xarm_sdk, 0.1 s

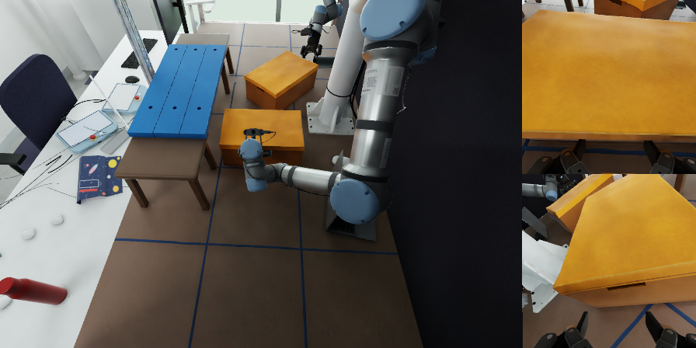R 108 -392 121, 18 66 -73, 69 -62 -38, 87. L 417 379 97, -4 -57 -82, -100 -1 6, 88. Camera 378 1113 1013, 1 -56 -83, -100 -3 1
right.set_servo_cartesian([108.4, -391.6, 121.0, -152.3, -34.3, 31.7])
right.set_gripper_position(847)
left.set_servo_cartesian([416.6, 378.9, 97.4, 176.1, -34.8, -87.3])
left.set_gripper_position(850)

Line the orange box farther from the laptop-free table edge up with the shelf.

right.set_servo_cartesian([108.3, -391.6, 121.0, -152.3, -34.3, 31.6])
right.set_gripper_position(845)
left.set_servo_cartesian([416.4, 369.8, 98.4, 176.2, -34.9, -87.6])
